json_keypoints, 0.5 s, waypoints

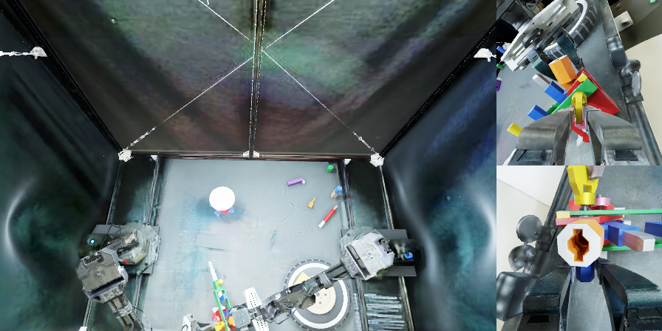R -242 37 59, -23 63 -74, 94 34 0, 20. L -271 119 97, 30 -83 -46, -82 2 -58, 6. Camera -213 27 1238, 44 -1 -90, 1 -100 2
{"right": {"points": [-215.3, -38.4, 147.9, -261.3, 30.3, 58.7, -223.5, 43.9, 58.7]}, "left": {"points": [-307.0, 219.0, 152.4, -281.2, 119.1, 89.8, -260.2, 118.6, 104.6]}}

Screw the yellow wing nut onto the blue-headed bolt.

{"right": {"points": [-215.1, -38.2, 147.9, -255.0, 32.7, 58.6, -229.4, 41.9, 58.7]}, "left": {"points": [-307.5, 217.2, 154.2, -272.9, 121.6, 89.7, -269.2, 113.0, 107.4]}}
